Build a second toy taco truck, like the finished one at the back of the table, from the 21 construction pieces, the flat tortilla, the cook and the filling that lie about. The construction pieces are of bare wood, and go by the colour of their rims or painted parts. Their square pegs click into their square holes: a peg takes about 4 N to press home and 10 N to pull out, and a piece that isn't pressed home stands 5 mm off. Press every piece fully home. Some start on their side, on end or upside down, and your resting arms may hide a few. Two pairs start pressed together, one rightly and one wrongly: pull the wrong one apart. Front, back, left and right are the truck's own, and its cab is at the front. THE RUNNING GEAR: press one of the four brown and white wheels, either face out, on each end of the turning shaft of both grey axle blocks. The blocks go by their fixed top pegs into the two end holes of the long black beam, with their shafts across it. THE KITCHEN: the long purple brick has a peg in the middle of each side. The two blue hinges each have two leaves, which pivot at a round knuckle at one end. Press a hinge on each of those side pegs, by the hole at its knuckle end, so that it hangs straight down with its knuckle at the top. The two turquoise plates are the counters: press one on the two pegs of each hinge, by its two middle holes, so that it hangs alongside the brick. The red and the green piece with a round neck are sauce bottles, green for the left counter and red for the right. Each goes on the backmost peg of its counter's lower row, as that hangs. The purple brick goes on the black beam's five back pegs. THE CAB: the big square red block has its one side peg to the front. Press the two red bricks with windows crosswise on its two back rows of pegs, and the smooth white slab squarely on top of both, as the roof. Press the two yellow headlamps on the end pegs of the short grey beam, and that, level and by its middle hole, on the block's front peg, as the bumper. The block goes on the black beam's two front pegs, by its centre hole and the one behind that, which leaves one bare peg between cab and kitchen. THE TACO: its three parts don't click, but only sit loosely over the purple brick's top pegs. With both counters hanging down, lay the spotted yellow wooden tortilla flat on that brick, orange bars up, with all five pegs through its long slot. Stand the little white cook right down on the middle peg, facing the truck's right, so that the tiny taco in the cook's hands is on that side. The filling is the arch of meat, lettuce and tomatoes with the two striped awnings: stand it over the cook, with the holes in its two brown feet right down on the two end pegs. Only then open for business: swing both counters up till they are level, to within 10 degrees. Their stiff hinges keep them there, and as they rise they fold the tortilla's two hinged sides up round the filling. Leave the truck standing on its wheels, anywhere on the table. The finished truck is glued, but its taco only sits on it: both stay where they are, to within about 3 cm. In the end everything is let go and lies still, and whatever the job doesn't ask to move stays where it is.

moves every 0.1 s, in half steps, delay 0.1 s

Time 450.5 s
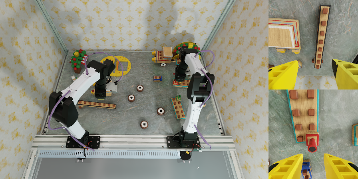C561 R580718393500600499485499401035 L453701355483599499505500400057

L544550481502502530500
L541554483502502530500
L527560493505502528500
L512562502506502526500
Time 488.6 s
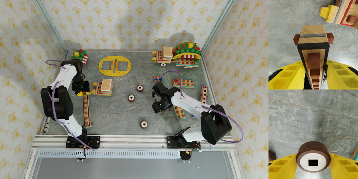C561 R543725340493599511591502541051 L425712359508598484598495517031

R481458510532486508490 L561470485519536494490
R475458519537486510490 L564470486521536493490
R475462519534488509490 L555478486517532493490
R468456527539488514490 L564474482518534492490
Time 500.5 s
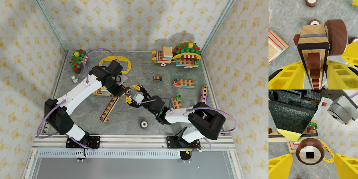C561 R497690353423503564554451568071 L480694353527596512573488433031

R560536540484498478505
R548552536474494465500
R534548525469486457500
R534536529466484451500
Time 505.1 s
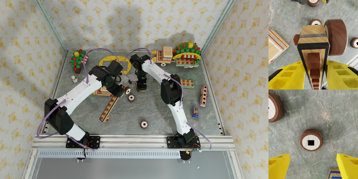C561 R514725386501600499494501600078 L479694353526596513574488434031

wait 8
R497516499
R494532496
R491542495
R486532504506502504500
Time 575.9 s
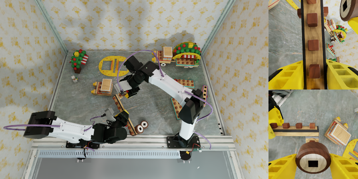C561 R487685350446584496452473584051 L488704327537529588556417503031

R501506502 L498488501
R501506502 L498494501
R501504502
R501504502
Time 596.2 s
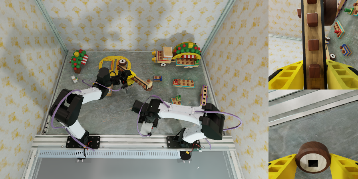C561 R523720314496600503405496530051 L504684375597506524500598478031

R544424516510554498490 L482570468557524506490
R527440519510542502490 L483552470545520503490
R522440527510544502490 L482548468546520502490
R526440535509548501490 L481550465550522500490
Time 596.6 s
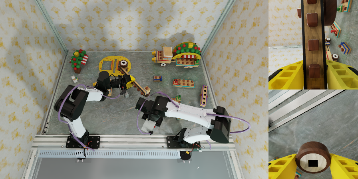C561 R527710315497600507412494548051 L503692373598504517496600500031

R518448533507540501490 L480550469540518503490
R516450537508540503490 L495568463528514504490
R517456536507538501490 L512574456520512502490
R512452538508540503490 L521582452516510502490
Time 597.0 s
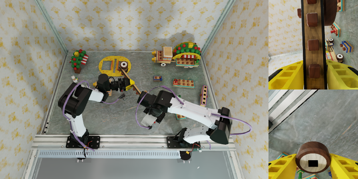C561 R528701320497599511422491562051 L502697371599502513496598517031

R504448550510544504490 L515566459510508502490
R502450560510550504490 L505536472509506501490
R495458570510554504490 L495514487510502498490
R490468569511552506490 L492514491506500500490
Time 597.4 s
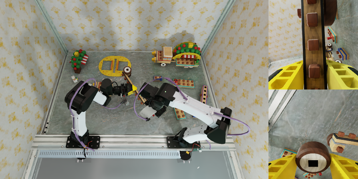C561 R528692327496599516436485575051 L506704366600502508496598520031

R490482554509542505490 L491520493
R488494544507532501490 L491524493
R484502539505524502490 L492524492
R481506538505520502490 L494518492
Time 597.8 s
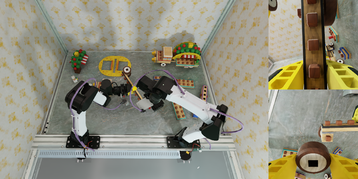C561 R526688334498598520450481585051 L505705365600501508497597522031

R481506538505516502490 L496508495
R481504536506514504490
R484502533507512506490
R485502530507512506490
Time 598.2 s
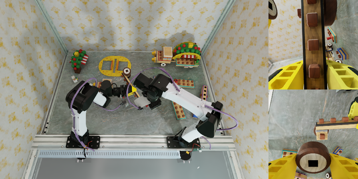C561 R524689337500598519453483587051 L505706364600502508496597522031

R482502534507512506490
R479502537509512507490
R477504538509512507490
R482502534509512507490
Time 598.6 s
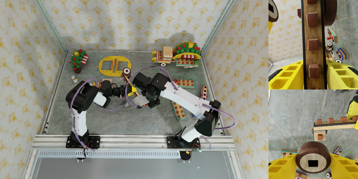C561 R523690338501598519455483588051 L505706364600502508496597523031

R483500531508510508490
R484500529508510508490
R484500529508508508490
R486500528508508508490
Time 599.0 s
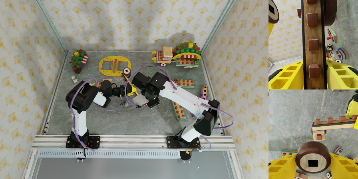C561 R522690339501598519456483588051 L505706364600502508496597523031

R485500526508508508490
R488500523508506508490
R487500516507504506490
R491500510504502505490
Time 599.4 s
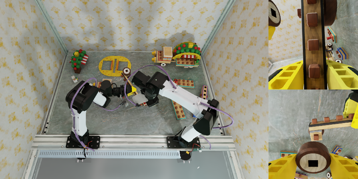C561 R522690341500598521458481589051 L505706364600502508496597523031

R496500506
hold
hold
hold
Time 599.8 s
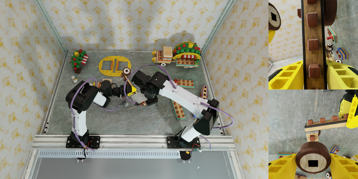C561 R521690342498597523460478589051 L505706364600502508496597523031

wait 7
R502510499
R501518502
R502524504
R503524501
R501524502
R501522502
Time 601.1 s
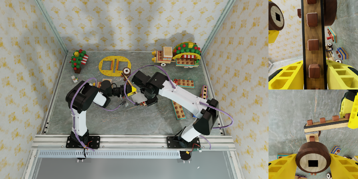C561 R521692343499597523460478589051 L505706364600502508496597523031

R501526502
R501526502
R501522502
R500514500
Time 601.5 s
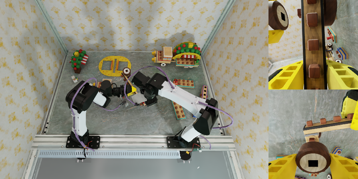C561 R521695344499597523461478590051 L505706364600502508496597523031

R502512499
R501510497
R503510497
R502510495
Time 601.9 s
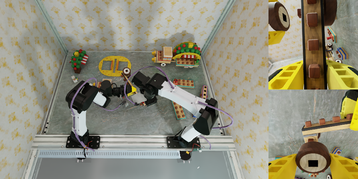C561 R521695344498597523461478589051 L505706364600502508496597523031

R502508495
R501504497
hold
hold
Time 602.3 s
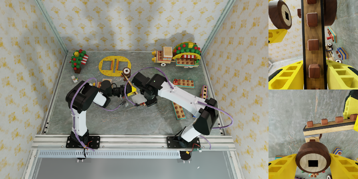C561 R521696344499597523460479589051 L505706364600502508496597523031

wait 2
L500494500501500497490
L499488498500498496490
L498478494
L499466492
L502464495502498495490
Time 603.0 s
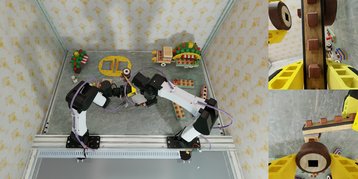C561 R521696344499597523460479589051 L505707364600502508496598521031

L501460497504498494490
L502464499504498494490
L504470498505498496490
L504470498505498496490
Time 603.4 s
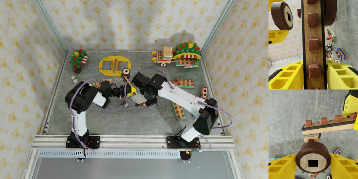C561 R521696344499597523460479589051 L504706364600502509496598521031

L504470498505498496490
L503474497
L502484499
L502496499
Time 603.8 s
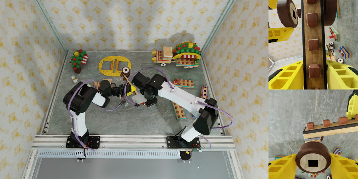C561 R521696344499597523460479589051 L504703364600500510498597523031

hold
hold
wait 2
L503502497497502499490
L504502494496504500490
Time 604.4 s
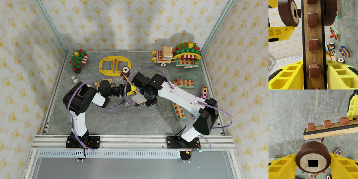C561 R521696344499597523460479589051 L504702364599500510498597522031

L504502494
L503500497
hold
hold
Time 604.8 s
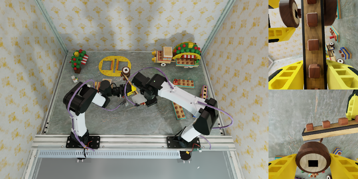C561 R521696344499597523460479589051 L505702364600500510498598521031

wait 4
L499488498504502498490
L499476498507500495490
L499476498505500496490
L499478498506500498490
R502504499499500498490 L500472496508502494490
R502508499498500496490 L500466496510502493490
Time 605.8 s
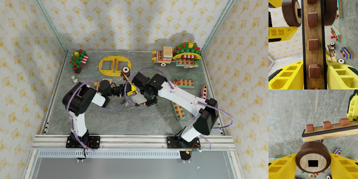C561 R521696344499597523460479589051 L505701364600499510499598521031

R504512498 L501458493513504490490
R504514498496500495490 L503452492515504489490
R506518498495500493490 L502446490519506488490
R506522498494500492490 L503436488522506484490
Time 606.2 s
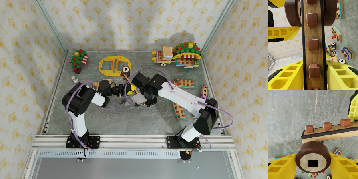C561 R521696344498597523460478589051 L505700363600499510499598521031

R506522498494502492490 L503434488522506484490
R506522498494502492490 L502436488522506484490
R506522498494500492490 L502436488522506484490
R504522498494500492490 L502436488522506484490
R504522498494500492490 L502438488522506484490
R504518498495500493490 L501446491521506487490
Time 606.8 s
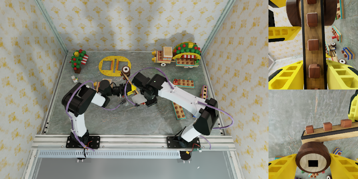C561 R521696344498597523460479589051 L505699363600498509500598521031

R504514498498500494490 L501456493517504489490
R502510499 L500464496516504491490
R500508500 L501470497514502492490
R500506500498500496490 L499476498513502495490
R500504500 L500480500511500495490
R500502500499500498490 L500484500509500496490
L500482500509500496490
L500482500509500496490
L500482500509500496490
L500482500509500496490
L500482500509500496490
L500482500509500496490
L500484500509500496490
L500484500509500496490
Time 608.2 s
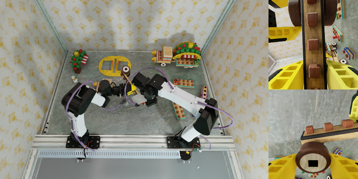C561 R521697344499597523460479589051 L505699363600498509500598522031

L500484500507500497490
L500484500507500497490
L500486500505500496490
L500486500505500496490
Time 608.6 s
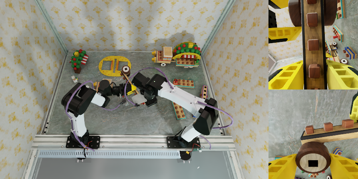C561 R521697344499597523460479589051 L505699363600498509500597523031

L500488500
L500488500
L500488500
L500488500
L500490500
R499504498 L500490500
R499506498 L500492500
